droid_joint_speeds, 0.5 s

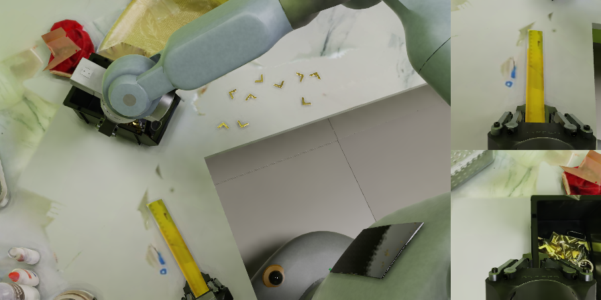R joints 27 77 -80 74 137 -29 46, 613 38 62, 37 12 -92, 32 -95 0, 10. L joints 153 41 -55 -138 -91 -23 -61, 267 149 11, 52 -18 -83, -32 -95 0, 31. Camera 190 147 978, 21 -23 -95, -75 -66 0

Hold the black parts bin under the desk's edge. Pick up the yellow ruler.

[0.04, -0.04, 0.01, 0.08, 0.04, 0.00, 0.05, 1.00, 0.00, 0.00, 0.00, 0.00, 0.01, 0.00, 0.00, 1.00]
